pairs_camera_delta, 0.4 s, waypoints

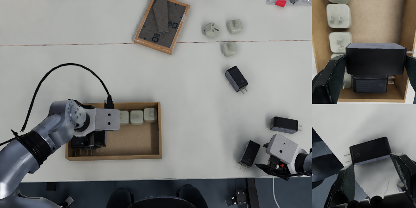R 272 132 854, -57 -4 82, 46 -84 28, 50. L -145 70 851, 25 30 92, 2 95 -31, 66. Camera 917, 0 -31 -95

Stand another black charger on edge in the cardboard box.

R: position x=-4 y=+0 z=+4 rotation rx=+0.1 ry=+0.0 rz=+0.0 grip=+30 | L: position x=-1 y=+5 z=+16 grip=-11
